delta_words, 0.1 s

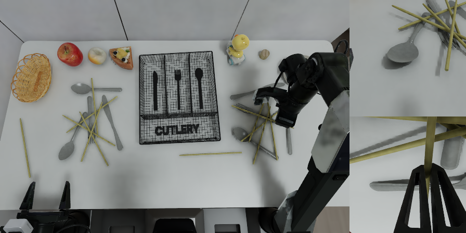R 340 652 172, 5 97 -24, 44 19 88, 3. L -335 603 -25, -1 11 99, 100 -8 2, 92. Camera 699, 1 96 27, 100 -1 0

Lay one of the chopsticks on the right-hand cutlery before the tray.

R up 28 tipaway 5 close 3
